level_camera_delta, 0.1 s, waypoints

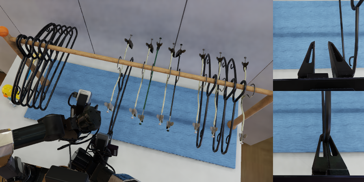R -107 892 219, 22 41 88, 97 0 -24, 4. L -169 792 303, 18 66 73, 97 0 -24, 27. Camera 982, 0 91 42, 100 0 0

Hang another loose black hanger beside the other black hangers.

R430502520501498500496 L500499500501500500501
